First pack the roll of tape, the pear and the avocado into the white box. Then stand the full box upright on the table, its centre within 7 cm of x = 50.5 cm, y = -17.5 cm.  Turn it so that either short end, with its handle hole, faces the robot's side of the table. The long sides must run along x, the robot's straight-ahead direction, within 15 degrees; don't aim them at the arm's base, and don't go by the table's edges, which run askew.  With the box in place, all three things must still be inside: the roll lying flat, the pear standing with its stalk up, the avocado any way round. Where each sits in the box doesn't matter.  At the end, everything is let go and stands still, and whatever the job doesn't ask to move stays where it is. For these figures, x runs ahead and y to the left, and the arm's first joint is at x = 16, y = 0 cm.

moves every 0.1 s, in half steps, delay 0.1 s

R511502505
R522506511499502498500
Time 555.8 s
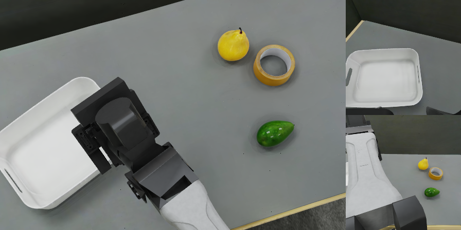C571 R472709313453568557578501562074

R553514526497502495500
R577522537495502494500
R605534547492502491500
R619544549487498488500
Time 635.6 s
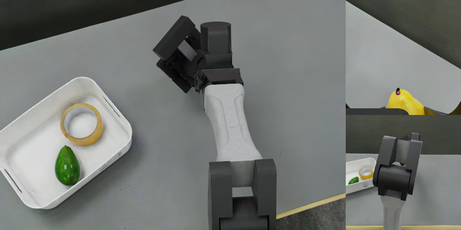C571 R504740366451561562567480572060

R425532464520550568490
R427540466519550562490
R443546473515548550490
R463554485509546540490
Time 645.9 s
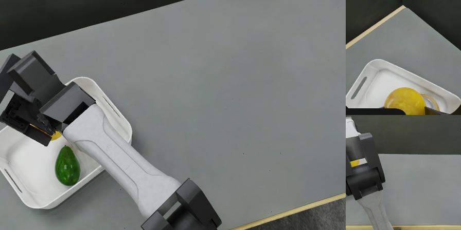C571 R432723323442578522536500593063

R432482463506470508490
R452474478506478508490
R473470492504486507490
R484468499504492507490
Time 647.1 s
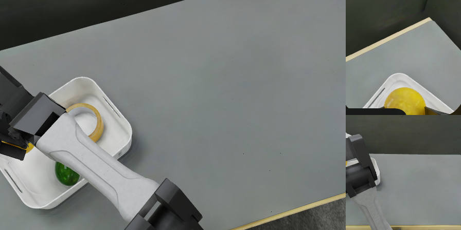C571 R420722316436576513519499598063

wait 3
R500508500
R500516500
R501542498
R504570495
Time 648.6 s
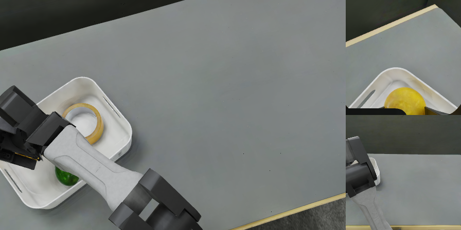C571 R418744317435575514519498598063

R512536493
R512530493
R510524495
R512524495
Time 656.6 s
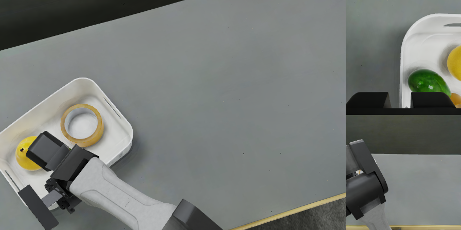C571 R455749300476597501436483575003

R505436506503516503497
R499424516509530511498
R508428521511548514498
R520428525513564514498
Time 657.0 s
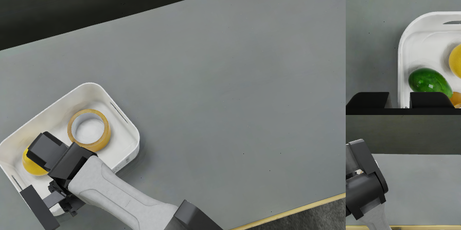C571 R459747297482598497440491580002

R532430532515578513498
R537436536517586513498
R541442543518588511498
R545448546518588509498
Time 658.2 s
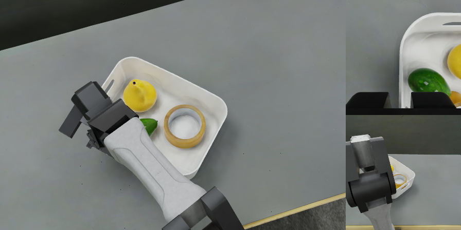C571 R481743313492599515552491585003

R535480573518556497497
R529488565518546497497
R516494551520530497497
R506498543521520500497
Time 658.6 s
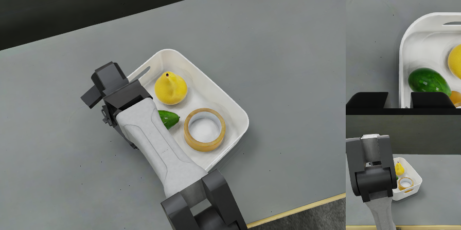C571 R487746320498599516573490568003

R504500535517512499498
R508506521512508495498
R510506515510506495498
R511504514510506495498
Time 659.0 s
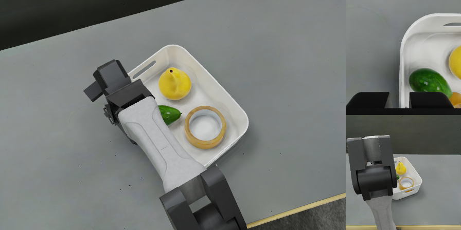C571 R486748323498598520576488564002

R511500514508506494499
R511500512508504494499
R511500514508504494499
R511498514508504494499
R511500512508506494499
R511500514508506494499
R511500514508504494499
R511500514508504494499
R511498514508504494536
R511498514508504494536
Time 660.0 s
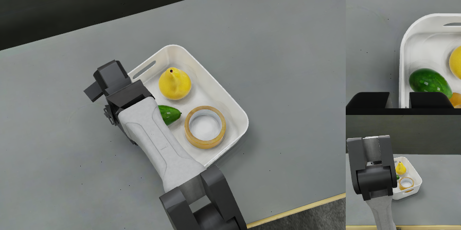C571 R486749324498598521576488563006

R510498509507504496528
R505498504502504499506
R500484500
R494470498
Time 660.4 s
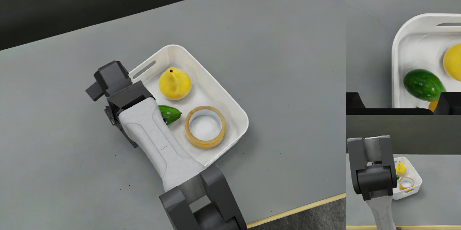C571 R488749325501597524577484562038

R487432494
R477394500505500506500
R475378499510500509500
R480382490514500510500
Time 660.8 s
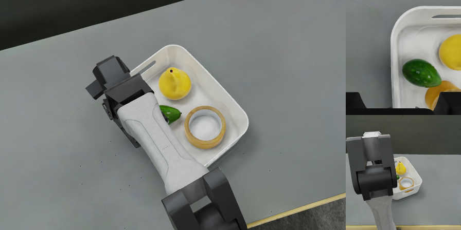C571 R489742323505598519577484562037

R487410480512498510500
R492430479512498510500
R491452487510498509500
R490464493508498509500
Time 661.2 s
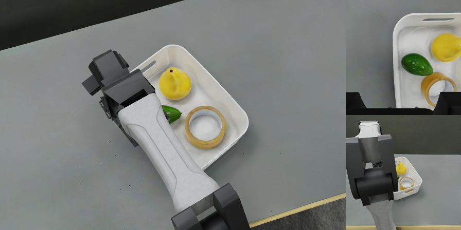C571 R490732320504598521578483561037

R487470494506498508500
R487472494506498508500
R487472494506498508500
R487472494506498508500
R487474494505498506500
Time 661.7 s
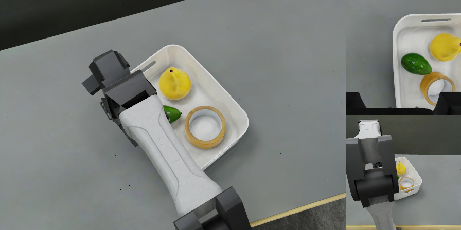C571 R490730320503597523578483561037

R488482497503498505500
R491490502
R496496501
R496498501
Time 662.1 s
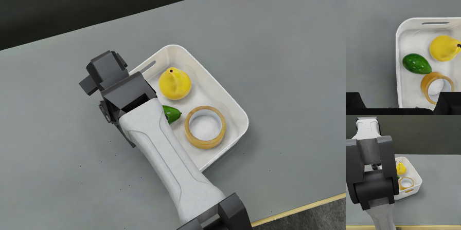C571 R489728319502597524578484561037

hold
hold
hold
hold
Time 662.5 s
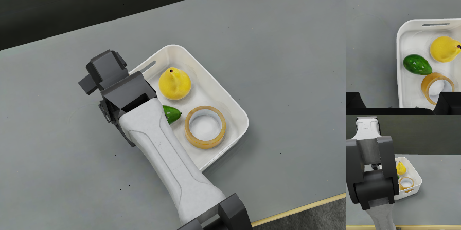C571 R488727320501597524578484561037

hold
hold
hold
hold
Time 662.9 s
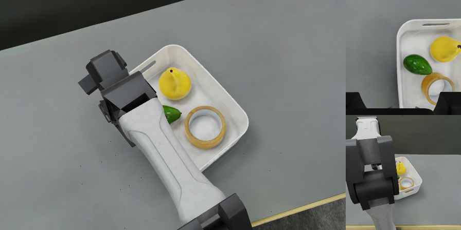C571 R488727320501597524578484561037

hold
hold
hold
hold
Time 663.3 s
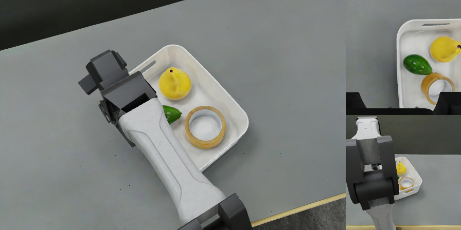C571 R488727320501597524578484561037

hold
hold
hold
hold
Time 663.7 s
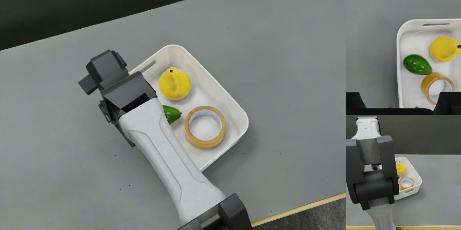C571 R488727320501597524578484561037

done
